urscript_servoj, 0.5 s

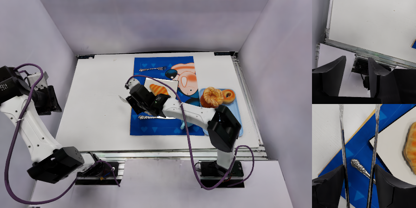R joints 57 109 86 -21 12 9, 299 101 142, 55 46 -69, 67 -74 4, 50. L joints 37 77 97 -87 9 20, 198 435 287, 40 11 -91, 27 -96 1, 39. Camera -110 -1 898, 48 2 -88, 0 -100 -2
servoj([0.9943, 1.9060, 1.4946, -0.3737, 0.2172, 0.1607]) # right
rq_move(105) # right
servoj([0.6490, 1.3405, 1.6902, -1.5227, 0.1598, 0.3519]) # left
rq_move(138) # left

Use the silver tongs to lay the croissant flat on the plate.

servoj([1.1701, 2.3477, 1.9066, -0.0634, 0.2646, 0.1145]) # right
rq_move(109) # right
rq_move(136) # left
